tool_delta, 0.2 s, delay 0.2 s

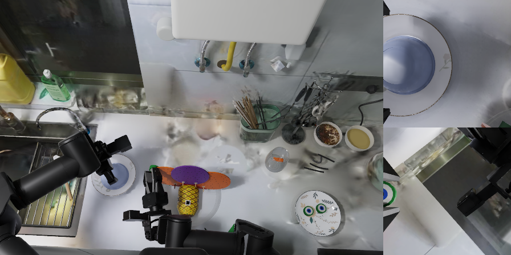R -120 1111 375, -17 -11 98, 66 -75 3, 35. L -284 1171 409, 12 99 6, 46 0 -89, 107. Camera 1252, 2 89 45, 100 -2 0

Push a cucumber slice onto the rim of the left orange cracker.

R497500497500500499513 L500500500
